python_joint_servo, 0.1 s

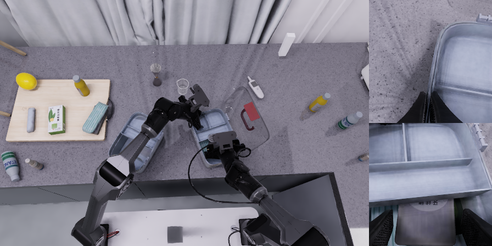R joints 33 70 -39 -45 28 55, 308 -179 70, 70 9 -71, 17 -98 5, 66. L joints -39 128 -126 -18 59 29, 417 -108 89, 27 -53 -80, -89 -45 0, 5. Camera -1 0 1013, 38 -5 -92, -4 -100 4
right.servo_j([0.569, 1.223, -0.685, -0.781, 0.489, 0.963])
right.gripper.move(0.066)
left.servo_j([-0.676, 2.240, -2.199, -0.310, 1.024, 0.514])
left.gripper.move(0.005)

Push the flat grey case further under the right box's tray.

right.servo_j([0.592, 1.172, -0.691, -0.725, 0.548, 0.906])
right.gripper.move(0.061)
left.gripper.move(0.000)
